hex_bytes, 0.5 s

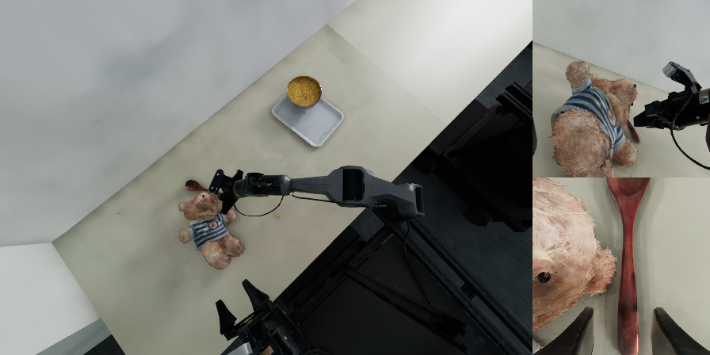R -161 776 110, -58 81 1, 31 21 93, 32. L -88 609 -183, -59 13 79, 69 -42 59, 99. Camera 826, 0 98 21, 100 0 0

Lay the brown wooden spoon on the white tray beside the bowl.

7B880F88880F804803AA9800800800800800800000
